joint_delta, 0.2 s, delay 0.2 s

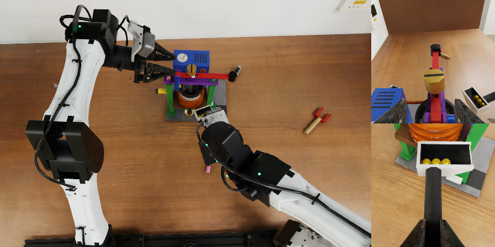R joints 43 71 48 -25 19 16, 285 -50 168, 66 20 -72, 33 -94 4, 14. L joints -5 131 128 -79 77 84, 440 53 274, -4 -97 -22, -100 5 -3, 45. Camera 70 30 787, 37 -2 -93, -3 -100 1

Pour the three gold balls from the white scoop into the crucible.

R543538596440483517486 L500500500500500500501
